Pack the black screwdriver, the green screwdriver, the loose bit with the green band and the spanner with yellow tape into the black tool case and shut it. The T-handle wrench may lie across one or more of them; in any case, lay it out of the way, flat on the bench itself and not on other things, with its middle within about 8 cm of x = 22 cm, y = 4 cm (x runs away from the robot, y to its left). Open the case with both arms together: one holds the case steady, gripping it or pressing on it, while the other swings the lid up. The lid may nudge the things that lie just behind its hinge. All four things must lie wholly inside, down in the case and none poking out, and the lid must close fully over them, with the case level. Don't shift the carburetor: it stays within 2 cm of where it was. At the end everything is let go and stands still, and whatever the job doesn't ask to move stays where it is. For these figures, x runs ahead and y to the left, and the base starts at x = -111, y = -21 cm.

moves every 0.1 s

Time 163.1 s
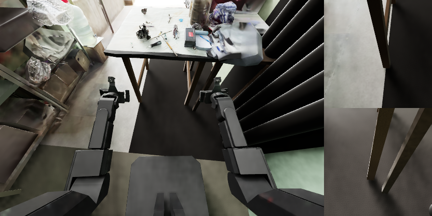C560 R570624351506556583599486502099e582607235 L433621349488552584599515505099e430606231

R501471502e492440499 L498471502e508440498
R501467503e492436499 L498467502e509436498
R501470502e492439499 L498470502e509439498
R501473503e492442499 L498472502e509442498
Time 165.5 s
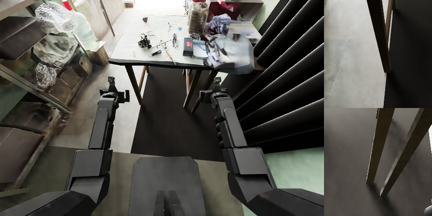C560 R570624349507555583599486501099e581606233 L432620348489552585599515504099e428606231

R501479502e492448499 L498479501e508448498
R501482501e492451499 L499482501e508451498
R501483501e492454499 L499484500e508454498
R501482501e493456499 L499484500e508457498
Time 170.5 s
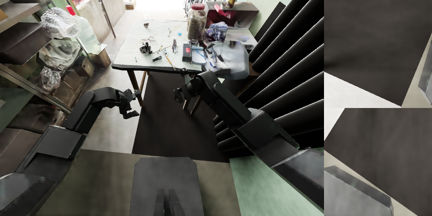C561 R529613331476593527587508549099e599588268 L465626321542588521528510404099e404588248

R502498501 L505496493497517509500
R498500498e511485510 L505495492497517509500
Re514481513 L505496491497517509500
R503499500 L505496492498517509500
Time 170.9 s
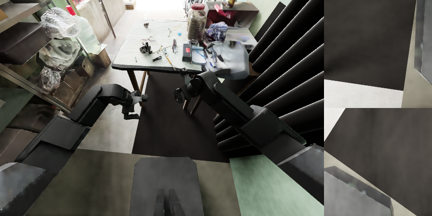C561 R529613331476593528586508550099e601585271 L471626316537593507501507400099e405584257

R503498501 L505496493500517510500e494475529
Re509484511 L505496493502517509500e494473529
Re511480513 L501495492503519510500
R504499501 L503494491504519510500
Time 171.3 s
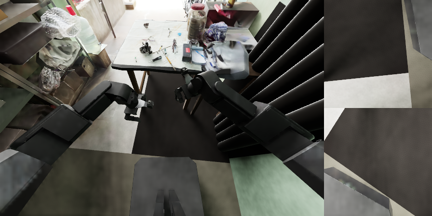C561 R530612331476593529587507549099e604581273 L474626311526597499476506403099e405577267

L509493491504518509500
R498501498e506486510 L512491491504519508500e503473530
R498501498e508482512 L516491491504520507500e506470534
R504498502 L510490493505520509500
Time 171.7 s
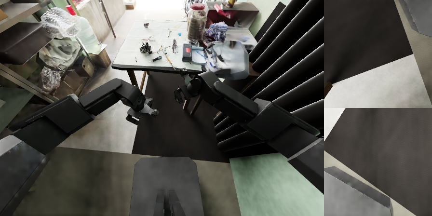C561 R529613331475593528586508550099e605578276 L478625307514599497452504413099e407570276

R502498501 L509494492504517508500
L511495492502512504500
Re505485510 L511493494502510503500e507477522
Re507482511 L506493497503510504500e505471524
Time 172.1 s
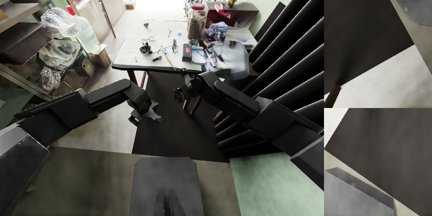C561 R529613331474593527587509549099e606576277 L482625303507600496438502422099e410566283

R504498502 L501491500505511505500
L504494497502509504500
L505496496501506503500e507483514
Re504487507 L506494498502506502500e507480516
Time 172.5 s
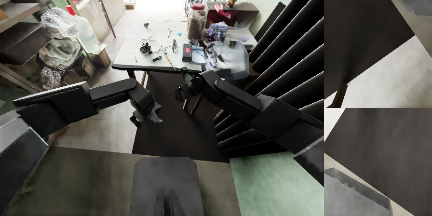C561 R529613331475593528587509549099e607573278 L483625302503600497431500428099e413561288

Re504485509 L502493501504508503500
R503497502 L503495499502507502500
R501496502 L504496499501504501500e505489508
R499498500 L500495502e502488507
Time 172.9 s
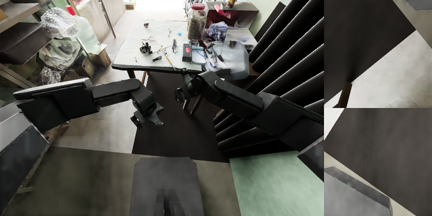C561 R529613331476593528587508549099e608571280 L484624301501600498427499432099e415558291

L498494504
L499495502
L499496501
L499496502
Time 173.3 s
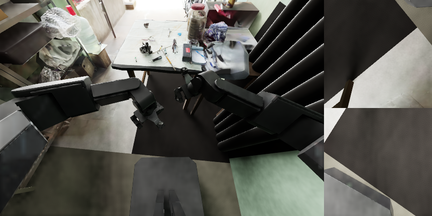C561 R529613331475593528587508549099e608570280 L484624301500600499426500433099e415556292

L499497502
L499498501
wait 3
B505501499
B510502497
B515504496
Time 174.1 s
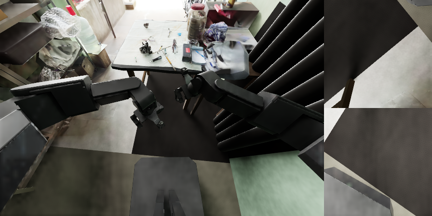C561 R528612332475593528587508549099e607570281 L483623302500600500425500433099e414555294

B518505494
B520506494
B520506494
B520506494
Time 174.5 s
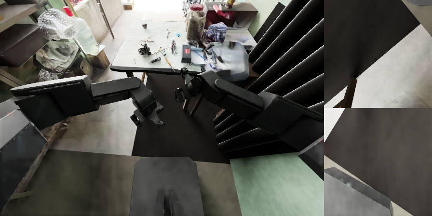C560 R528612331475593528587508549099e607570280 L483622301500600500426500433099e414555293

B520505494
B520505494
B520505494
B520506494
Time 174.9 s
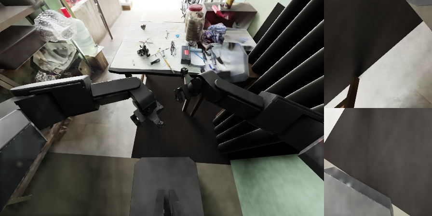C560 R529610338476593528588508548099e607568285 L484621309500600500424500434099e414553301

B520506494
B520506494
B520506494
B520506494
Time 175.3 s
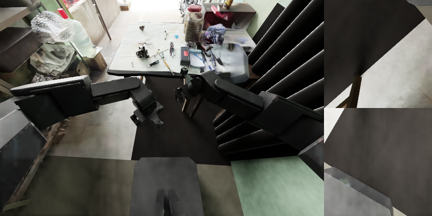C560 R529614338475593528587508549099e607571287 L484624309500600500425500433099e414557301

B520506494
B520506494
B520506494
B520506495
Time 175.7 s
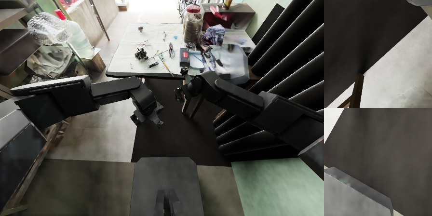C560 R528615336475593528587508549099e607573285 L483626307500600500425500433099e413558298

B520506494
B520505494
B520505494
B520505494
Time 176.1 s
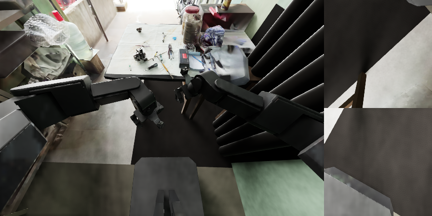C560 R530613336475593528587508549099e609571285 L485624307500600500425500433099e415556298

B520506494
B520506494
B520506494
B520506494
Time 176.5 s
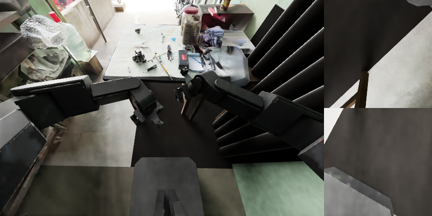C560 R530612334476593529588508547099e608570281 L485623305500600500424500435099e415555298

B520506494
B520506494
B520506494
B520506494
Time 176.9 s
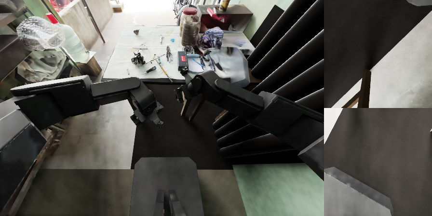C560 R529612335475593528587508549099e607570284 L484623306500600500425500433099e414555297

B520506494
B520506494
B520506494
B520506495
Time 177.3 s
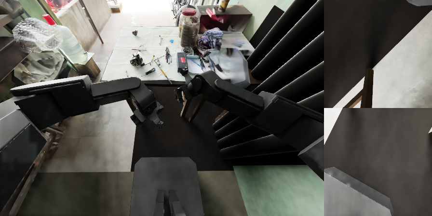C560 R525613336476593528588508548099e603570284 L480623307500600500425500434099e410556299

B520505495
B520505494
B520505494
B520506494
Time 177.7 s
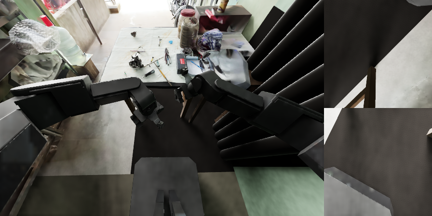C560 R529611331475593528587508549099e607569280 L484622302500600500425500433099e414554293

B520506494
B520506494
B520506494
B520506494
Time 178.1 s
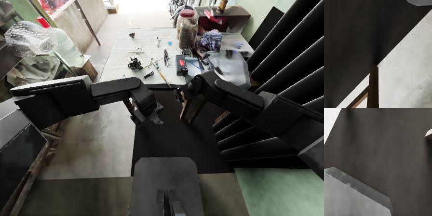C559 R529612335476593529588508547099e607570283 L484623307500600500424500435099e414555300

B520506494
B520506494
B520506494
B520506494
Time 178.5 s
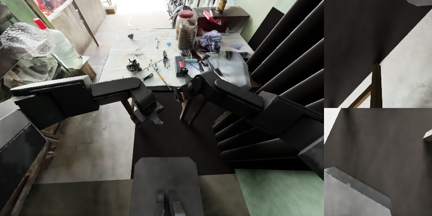C560 R528612334476593528587508548099e607569282 L483622305500600500425500434099e413555296

B520506494
B520506494
B520506494
B520506494
